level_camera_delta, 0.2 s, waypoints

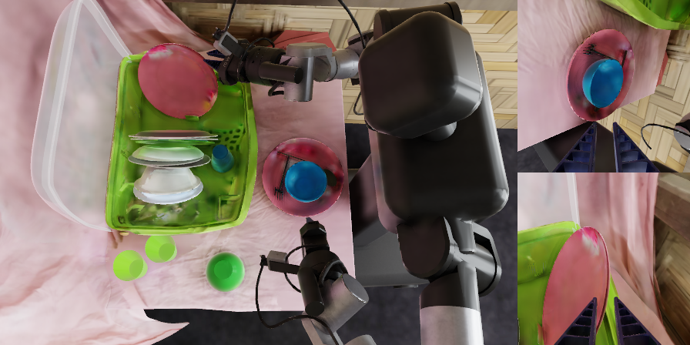R -133 1040 619, -82 41 40, 41 -7 91, 20. L 115 1077 192, -12 71 69, -12 -70 70, 19. Camera 1261, 0 96 28, 100 0 0

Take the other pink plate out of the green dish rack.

R495499503506502500501 L500500500500500500501
